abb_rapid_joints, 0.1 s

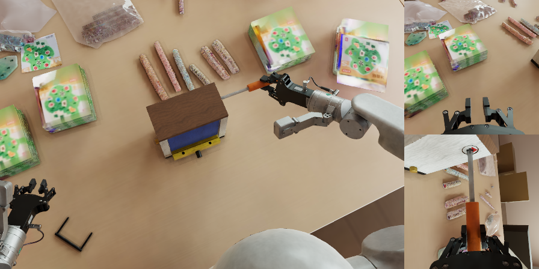R joints 17 72 -48 -102 -13 -9 3, 480 -233 157, 73 55 -42, 49 2 87, 20. L joints 44 53 -34 -114 -46 28 -26, 396 383 194, 76 -32 -56, -39 -92 0, 19. Camera 130 64 1126, 27 -9 -96, -32 -95 0
T_ROB_R: MoveAbsJ [16.7,71.8,-47.6,-101.8,-12.6,-8.9,2.8], vmax, fine, tool0;
T_ROB_R: g_MoveTo 19.7;
T_ROB_L: MoveAbsJ [43.6,53.2,-33.8,-113.6,-46.4,27.8,-25.6], vmax, fine, tool0;
T_ROB_L: g_MoveTo 18.5;

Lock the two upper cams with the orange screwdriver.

T_ROB_R: MoveAbsJ [22.7,71.5,-46.1,-101.7,-4.4,-7.8,19.5], vmax, fine, tool0;
T_ROB_R: g_MoveTo 0.0;
T_ROB_L: g_MoveTo 18.4;
